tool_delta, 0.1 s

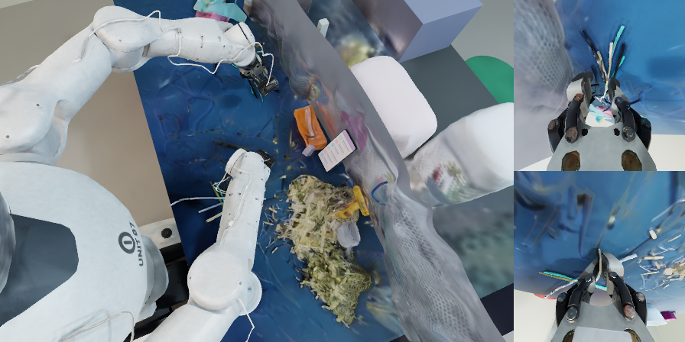R -23 928 269, 0 100 5, 82 2 -57, 3. L 2 844 699, 27 92 28, -83 37 -41, 26. Camera 943, 0 94 35, 100 0 0

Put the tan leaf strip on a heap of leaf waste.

R501500478501502500497 L500500500500500500501
